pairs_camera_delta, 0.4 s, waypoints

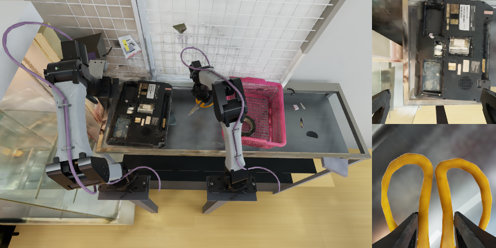R 95 -132 1063, 16 30 94, 76 56 -32, 34. L -296 -120 732, 1 1 100, 100 2 -1, 90. Camera 896, 2 -47 -88

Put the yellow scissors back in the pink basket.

R: position x=+0 y=-50 z=-86 rotation rx=+2.1 ry=-3.5 rz=-4.3 grip=-34 | L: position x=+0 y=+0 z=+0
